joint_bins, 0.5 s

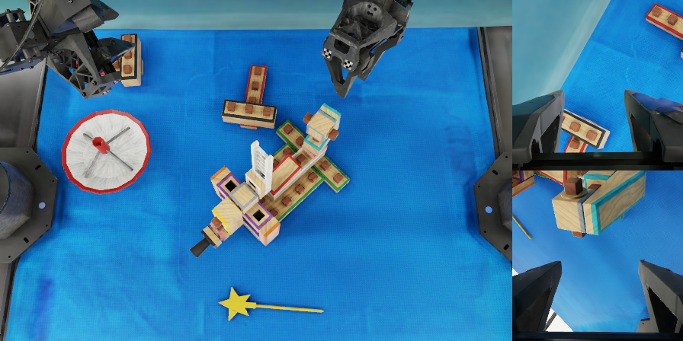R joints -37 6 1 25 91 1, 143 -125 219, -39 14 -91, 70 -60 -39, 55. L joints 28 -34 43 25 35 -11, 198 200 253, 56 -52 -64, -81 -50 -31, 43. Camera -174 -5 791, 30 2 -95, 2 -100 -2

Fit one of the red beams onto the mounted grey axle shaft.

138 165 91 103 121 204 202 128 128 128 128 128 128 160
